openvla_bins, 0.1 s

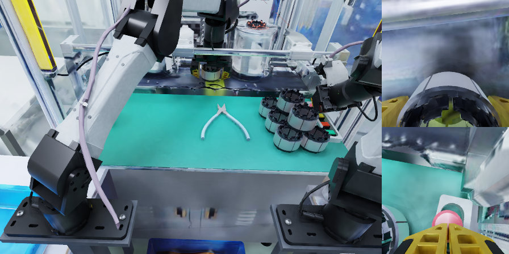R 354 -65 652, -6 12 99, 99 -13 8, 0. L 63 -170 767, 0 56 83, 99 10 -6, 69. Camera 376, 2 -76 -64

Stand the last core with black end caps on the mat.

128 128 128 128 128 128 0 128 128 128 128 128 128 191
